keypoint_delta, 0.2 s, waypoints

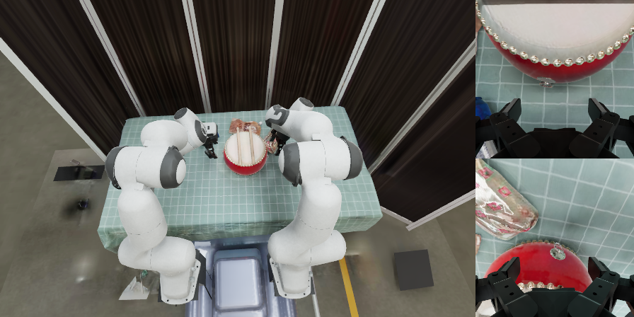R 166 1082 699, -33 94 -8, 24 0 -97, 85. L -143 1096 697, 37 93 2, 5 0 -100, 85. Camera 1202, -2 86 51, 100 2 0

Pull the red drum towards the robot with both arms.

R496528496505498508486499505 L512528504497501500497502500
